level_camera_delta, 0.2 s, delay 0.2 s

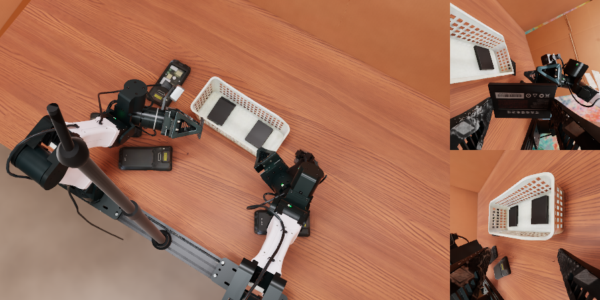R 119 1267 344, -29 59 75, 55 75 -37, 78. L -72 1238 427, 97 19 -15, 11 -90 -43, 72. Camera 1394, 0 96 28, 100 0 0

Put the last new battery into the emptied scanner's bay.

R542507500462519493501 L492484545480472516494
